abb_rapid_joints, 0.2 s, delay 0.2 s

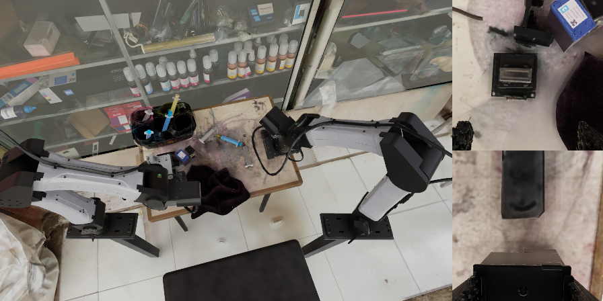R joints 48 97 57 -33 10 32, 255 -160 40, 33 9 -94, 25 -97 -1, 52. L joints -85 86 52 -59 -34 -100, 116 184 80, 55 9 -83, 22 -97 4, 72. Camera -182 1 837, 48 1 -88, 0 -100 -1
T_ROB_R: MoveAbsJ [48.5,97.0,57.4,-33.2,10.4,31.8], vmax, fine, tool0;
T_ROB_R: g_MoveTo 51.8;
T_ROB_L: MoveAbsJ [-84.5,85.6,51.8,-59.0,-33.8,-99.5], vmax, fine, tool0;
T_ROB_L: g_MoveTo 71.7;

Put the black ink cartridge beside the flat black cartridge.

T_ROB_R: MoveAbsJ [48.4,97.1,57.6,-33.3,10.6,32.2], vmax, fine, tool0;
T_ROB_R: g_MoveTo 46.4;
T_ROB_L: MoveAbsJ [-84.5,85.7,51.6,-60.6,-34.6,-99.2], vmax, fine, tool0;
T_ROB_L: g_MoveTo 71.0;
